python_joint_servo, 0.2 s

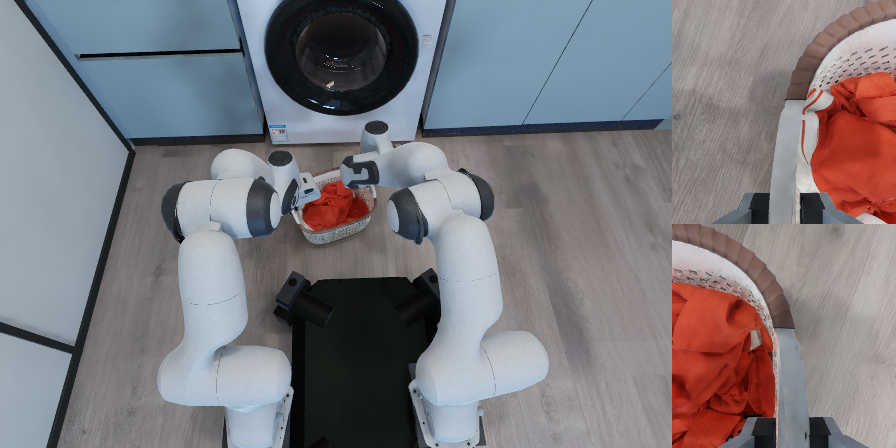R joints 10 55 2 -87 -1 141 38, 676 -97 159, -1 2 -100, 35 -94 -2, 14. L joints -2 41 -5 -116 8 156 12, 578 172 159, 0 -1 -100, 34 -94 1, 15. Camera -114 19 1321, 48 1 -88, -3 -100 -2
right.servo_j([0.180, 0.952, 0.043, -1.526, -0.026, 2.469, 0.659])
right.gripper.move(0.014)
left.servo_j([-0.033, 0.712, -0.090, -2.024, 0.133, 2.730, 0.213])
left.gripper.move(0.015)

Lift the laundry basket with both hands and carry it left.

right.servo_j([0.192, 0.953, 0.032, -1.528, -0.042, 2.479, 0.677])
right.gripper.move(0.008)
left.servo_j([-0.042, 0.716, -0.081, -2.022, 0.137, 2.728, 0.205])
left.gripper.move(0.008)
